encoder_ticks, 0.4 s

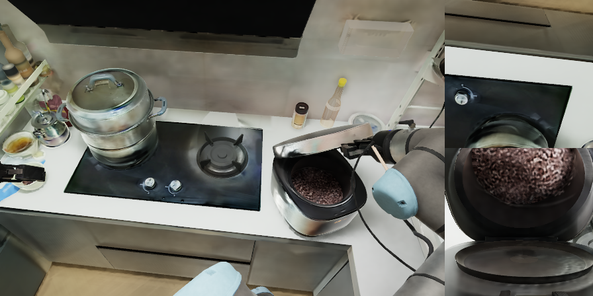R joints 35 -107 110 -107 -49 -68, 487 -440 331, 64 23 -73, -33 95 0, 33. L joints 72 -127 112 -102 -82 -16, 367 343 374, 49 0 -87, -1 100 -1, 88. Camera -15 -100 929, 64 -1 -77, -1 -100 0
2445,826,3304,828,1489,1269,33,2873,600,3319,885,1118,1862,88

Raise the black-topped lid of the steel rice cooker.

2515,870,3228,822,1435,1344,34,2873,600,3319,885,1118,1862,88
